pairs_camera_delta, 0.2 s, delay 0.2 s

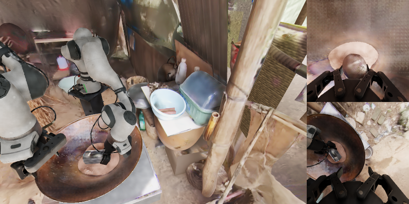R -388 229 589, -8 75 66, -42 57 -70, 89. L -278 305 901, -50 68 53, 5 64 -77, 75. Camera 907, 0 -78 -63

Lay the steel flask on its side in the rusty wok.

R: rotation rx=+0.0 ry=+0.0 rz=+0.0 | L: position x=+5 y=+7 z=+4 rotation rx=-0.8 ry=+0.2 rz=-0.2 grip=-41
